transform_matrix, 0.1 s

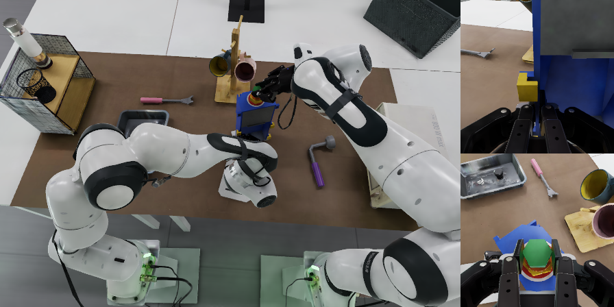R 524 -53 322, 22 68 -70, 94 -33 -3, 35. L 484 -3 90, 89 28 -35, 30 -95 0, 6. Camera -40 12 1045, 41 1 -91, 6 -100 1
right matrix: 0.256 0.942 0.217 0.524 0.653 -0.334 0.680 -0.053 0.713 -0.032 -0.701 0.322; gripper: 0.035
left matrix: 0.331 0.302 0.894 0.484 0.100 -0.953 0.285 -0.003 0.938 -0.005 -0.345 0.090; gripper: 0.006

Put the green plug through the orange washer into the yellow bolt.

right matrix: 0.255 0.942 0.219 0.524 0.653 -0.335 0.680 -0.053 0.713 -0.030 -0.700 0.322; gripper: 0.005
left gripper: 0.000
